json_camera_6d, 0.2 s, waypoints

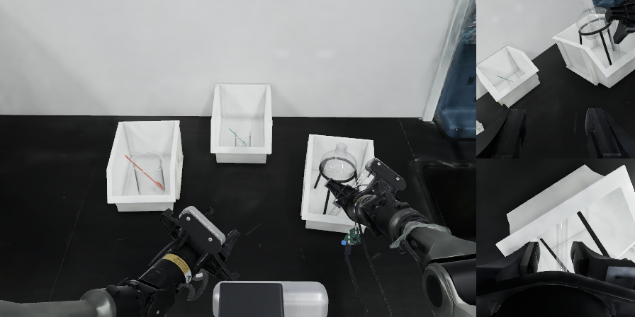R 239 99 1033, -1 5 100, -80 -59 2, 33. L -32 119 860, 50 -40 76, 73 67 -13, 39. Camera 843, 0 -75 -66
{"right": {"position": [0.239, 0.099, 1.033], "rotation": [-0.595, 0.802, -0.051, -0.804, -0.595, 0.022], "gripper": 0.033}, "left": {"position": [-0.032, 0.119, 0.860], "rotation": [0.459, -0.625, -0.631, 0.731, 0.669, -0.131], "gripper": 0.039}}

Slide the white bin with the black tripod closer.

{"right": {"position": [0.237, 0.091, 1.030], "rotation": [-0.594, 0.803, -0.043, -0.804, -0.594, 0.024], "gripper": 0.033}, "left": {"position": [-0.025, 0.117, 0.863], "rotation": [0.452, -0.630, -0.631, 0.733, 0.666, -0.138], "gripper": 0.040}}
